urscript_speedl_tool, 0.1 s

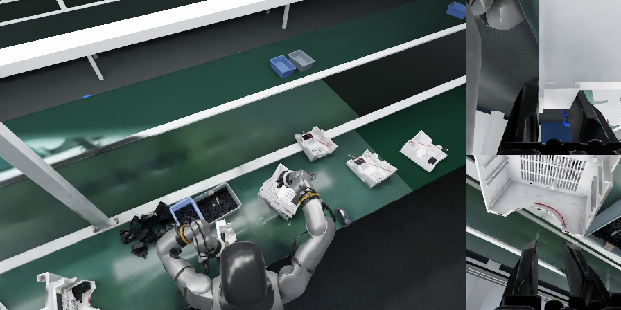R 175 927 521, -28 83 48, -57 26 -78, 21. L -18 984 243, 53 85 2, -14 7 99, 19. Camera 1154, -1 82 57, 100 2 0

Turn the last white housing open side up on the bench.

speedl(in_tool([0.000, 0.000, 0.000, 0.00, 0.00, 0.00]), a=5) # right
rq_move(185) # right
speedl(in_tool([0.005, 0.003, -0.004, -0.04, -0.03, -0.02]), a=5) # left
rq_move(255) # left
